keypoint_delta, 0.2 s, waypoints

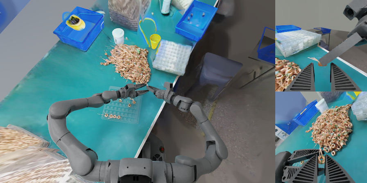R 101 1037 522, -64 48 60, 75 57 34, 18. L 82 1052 523, 86 34 39, 41 0 -91, 46. Camera 1143, 1 91 42, 100 -1 0

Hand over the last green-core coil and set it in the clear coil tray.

R500500500510507504490492496 L501499500493500514506500486
